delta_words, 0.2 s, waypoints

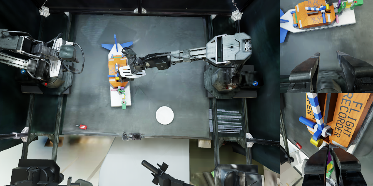R -92 864 222, -60 78 -18, 76 62 20, 0. L -276 706 249, 48 88 -1, -3 0 -100, 31. Camera 963, 0 98 18, 100 0 0

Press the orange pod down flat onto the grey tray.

R right 7 down 11 away 2 tipaway 1 tipright 2 open 1 L right 0 close 1
